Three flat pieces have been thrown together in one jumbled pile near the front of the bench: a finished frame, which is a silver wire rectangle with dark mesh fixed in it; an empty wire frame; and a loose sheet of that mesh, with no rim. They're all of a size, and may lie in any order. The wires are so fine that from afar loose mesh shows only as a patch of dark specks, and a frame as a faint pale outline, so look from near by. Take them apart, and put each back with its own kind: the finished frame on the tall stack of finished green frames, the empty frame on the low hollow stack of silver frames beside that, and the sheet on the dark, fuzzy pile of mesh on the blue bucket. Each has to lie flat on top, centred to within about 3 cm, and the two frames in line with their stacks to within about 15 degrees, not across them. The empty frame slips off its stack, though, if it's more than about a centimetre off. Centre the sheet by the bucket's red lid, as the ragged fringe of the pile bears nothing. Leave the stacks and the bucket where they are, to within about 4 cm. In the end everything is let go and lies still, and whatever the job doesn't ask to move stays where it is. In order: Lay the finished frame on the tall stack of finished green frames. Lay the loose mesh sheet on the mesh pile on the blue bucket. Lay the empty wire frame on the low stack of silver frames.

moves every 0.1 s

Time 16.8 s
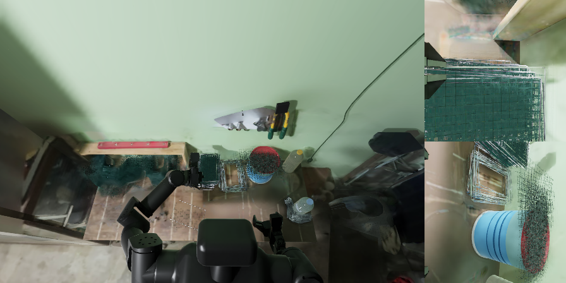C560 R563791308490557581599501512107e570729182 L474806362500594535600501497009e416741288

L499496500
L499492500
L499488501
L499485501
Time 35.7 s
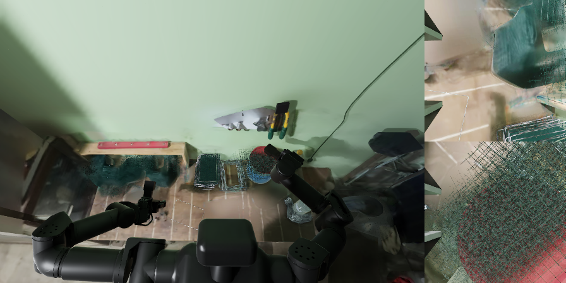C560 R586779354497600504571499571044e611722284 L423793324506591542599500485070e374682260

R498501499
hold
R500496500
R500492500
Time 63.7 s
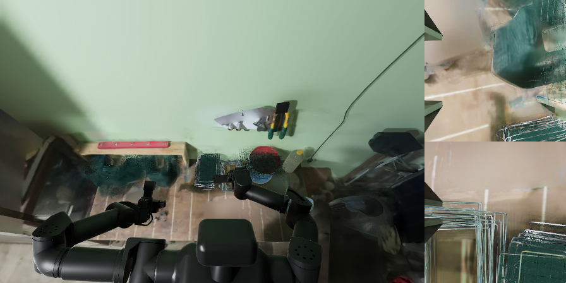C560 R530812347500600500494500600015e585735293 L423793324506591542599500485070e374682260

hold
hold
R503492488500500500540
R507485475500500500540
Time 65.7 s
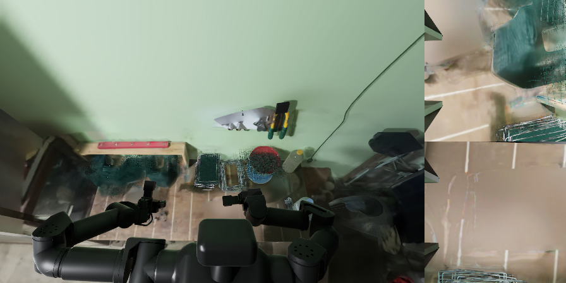C560 R541800316500600500494500600069e605733279 L423793324506591542599500485070e374682260

R503500493
R502500495e502503493
R501500497e501504494
R500501498
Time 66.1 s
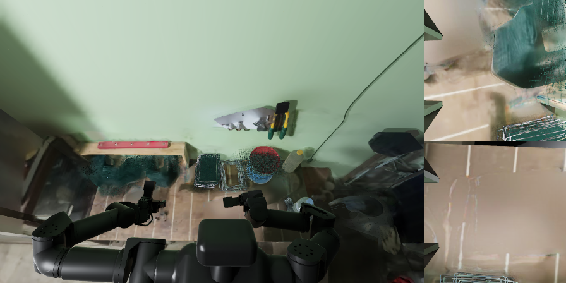C560 R541800315500600500494500600069e606734277 L423793324506591542599500485070e374682260

hold
hold
hold
hold
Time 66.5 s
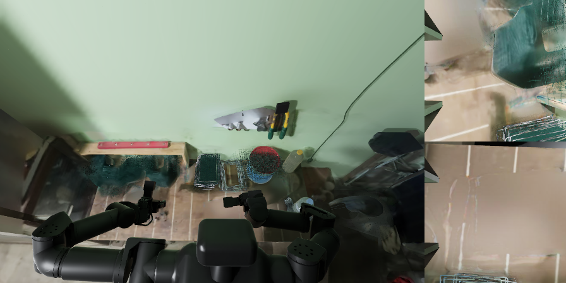C560 R541800315500600500494500600069e606734277 L423793324506591542599500485070e374682260

hold
hold
hold
hold
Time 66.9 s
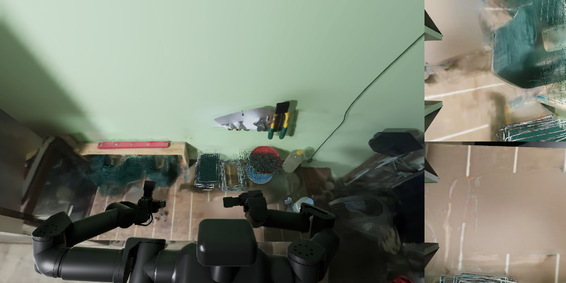C560 R541800315500600500494500600069e606734277 L423793324506591542599500485070e374682260

hold
hold
hold
hold
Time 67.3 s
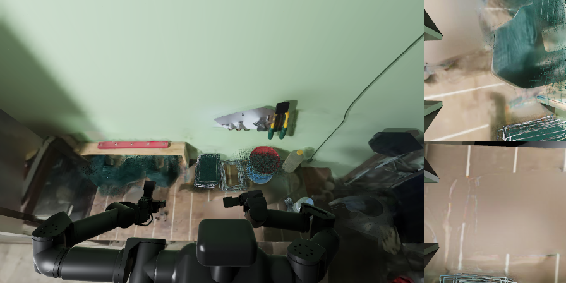C560 R541800315500600500494500600069e606734277 L423793324506591542599500485070e374682260

done
